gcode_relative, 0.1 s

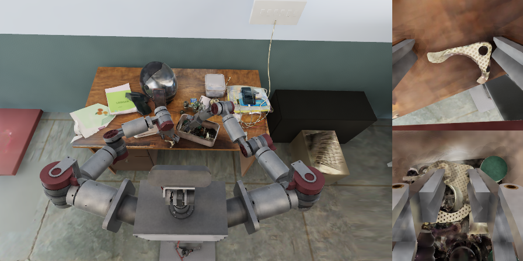R 527 22 44, 20 47 -86, 92 -40 -1, 22. L 445 122 9, 6 -3 -100, -39 -92 0, 72. Camera -179 -34 1234, 50 -1 -87, 1 -100 2

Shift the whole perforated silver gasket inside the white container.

T1 G91 G1 X0.1 Y-1.3 Z0.2 A-1.2 B0.4 C-3.7 S21.6
T2 G91 G1 X0.0 Y0.0 Z0.0 A0.0 B0.0 C0.0 S72.6
